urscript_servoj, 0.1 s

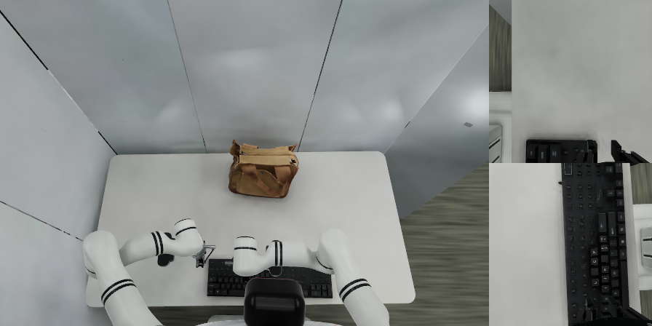R joints 86 122 -133 -69 -116 -88 -1, 220 61 94, 1 -1 -100, -100 1 -1, 25. L joints -51 -73 151 100 109 68 23, 266 216 70, 0 0 -100, 100 1 0, 25. Camera 67 53 1246, 43 2 -90, 2 -100 -1
servoj([1.5011, 2.1290, -2.3230, -1.2005, -2.0255, -1.5378, -0.0137]) # right
rq_move(152) # right
servoj([-0.8844, -1.2813, 2.6287, 1.7503, 1.9036, 1.1810, 0.4100]) # left
rq_move(151) # left

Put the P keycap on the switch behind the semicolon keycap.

servoj([1.6013, 2.1502, -2.3590, -1.1042, -1.9464, -1.4670, -0.0181]) # right
rq_move(148) # right
rq_move(147) # left
